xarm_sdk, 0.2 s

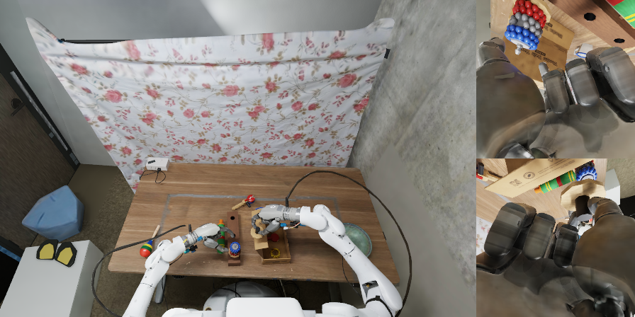R 404 -29 291, -24 36 -90, -84 -54 1, 17, tips -54 -149 232, -52 -174 233, -29 -144 135, -8 -146 131, 11 -151 124. L 396 104 168, -22 -64 -73, 95 -32 0, 60, tips -75 132 225, -75 202 225, -32 151 125, -12 153 123, 9 160 116. Camera -103 62 1332, 67 0 -75, 0 -100 0
right.set_servo_cartesian([403.8, -28.7, 291.0, 179.5, 25.7, -57.6])
right.set_gripper_position(152)
right.move_thumb(-54.0, -149.1, 232.0)
right.move_index(-52.5, -174.4, 232.6)
right.move_middle(-29.0, -143.6, 134.6)
right.move_ring(-7.7, -146.1, 130.7)
right.move_little(11.3, -151.4, 124.0)
left.set_servo_cartesian([396.3, 103.7, 168.0, -179.7, 42.9, 71.8])
left.set_gripper_position(535)
left.move_thumb(-74.5, 132.0, 224.7)
left.move_index(-75.3, 202.4, 225.0)
left.move_middle(-31.8, 150.9, 125.4)
left.move_ring(-11.9, 153.3, 122.9)
left.move_little(8.8, 160.2, 115.9)

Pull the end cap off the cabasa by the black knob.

right.set_servo_cartesian([403.1, -58.5, 297.1, 179.2, 25.3, -59.8])
right.set_gripper_position(0)
right.move_thumb(-54.3, -148.6, 232.2)
right.move_index(-52.3, -173.8, 232.4)
right.move_middle(-29.0, -143.7, 134.5)
left.set_servo_cartesian([397.0, 100.7, 173.7, -178.8, 37.9, 71.4])
left.set_gripper_position(598)
left.move_thumb(-75.0, 131.0, 224.6)
left.move_index(-76.3, 204.8, 224.8)
